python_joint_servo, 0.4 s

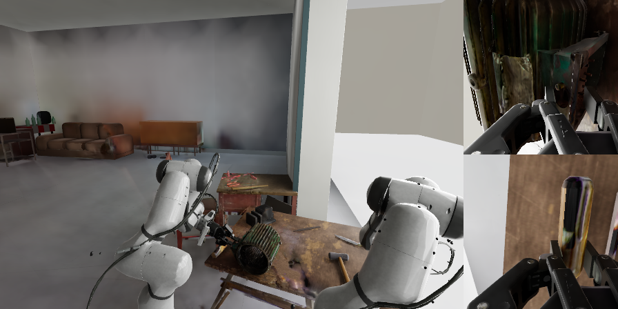R joints -29 29 16 -117 -15 145 -12, 586 -443 55, 2 -2 -100, -12 99 -2, 28. L joints 6 37 15 -112 -73 98 63, 570 273 95, 13 -90 -41, 2 42 -91, 37. Camera -499 -203 840, 89 41 -22, 42 -91 0
right.servo_j([-0.510, 0.512, 0.276, -2.034, -0.256, 2.537, -0.202])
right.gripper.move(0.028)
left.servo_j([0.110, 0.645, 0.259, -1.954, -1.282, 1.713, 1.100])
left.gripper.move(0.037)

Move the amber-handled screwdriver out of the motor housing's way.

right.servo_j([-0.506, 0.579, 0.270, -1.991, -0.264, 2.555, -0.221])
right.gripper.move(0.000)
left.servo_j([0.112, 0.646, 0.257, -1.950, -1.280, 1.711, 1.098])
left.gripper.move(0.038)
